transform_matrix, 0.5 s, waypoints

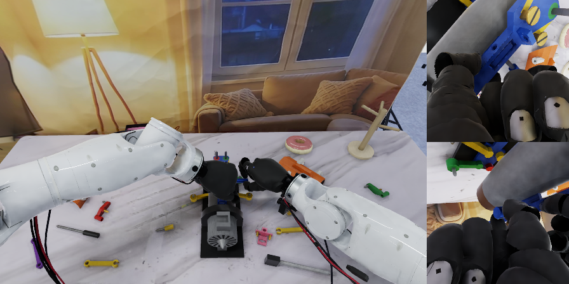R 509 -87 145, 11 67 -74, -98 -2 -17, 9, tips -49 -119 188, -38 -135 193, -50 -116 104, -25 -109 113, -14 -106 108. L 477 -28 142, 24 -3 -97, 1 -100 3, 19, tips -17 122 206, -6 138 204, -23 116 122, -2 109 119, 11 106 111. Camera 88 -19 703, 71 2 -70, 1 -100 -2
right matrix: 0.133 -0.985 0.114 0.509 -0.745 -0.023 0.667 -0.087 -0.654 -0.174 -0.736 0.145; gripper: 0.009; thumb: -0.049 -0.119 0.188; index: -0.038 -0.135 0.193; middle: -0.050 -0.116 0.104; ring: -0.025 -0.109 0.113; little: -0.014 -0.106 0.108
left matrix: 0.971 0.013 0.240 0.477 0.019 -1.000 -0.025 -0.028 0.240 0.029 -0.970 0.142; gripper: 0.019; thumb: -0.017 0.122 0.206; index: -0.006 0.138 0.204; middle: -0.023 0.116 0.122; ring: -0.002 0.109 0.119; little: 0.011 0.106 0.111

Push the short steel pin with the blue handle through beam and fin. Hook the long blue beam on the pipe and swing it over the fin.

right matrix: 0.134 -0.984 0.116 0.509 -0.741 -0.022 0.671 -0.077 -0.658 -0.176 -0.732 0.144; gripper: 0.000
left matrix: 0.971 0.012 0.239 0.478 0.019 -1.000 -0.025 -0.028 0.238 0.029 -0.971 0.142; gripper: 0.000
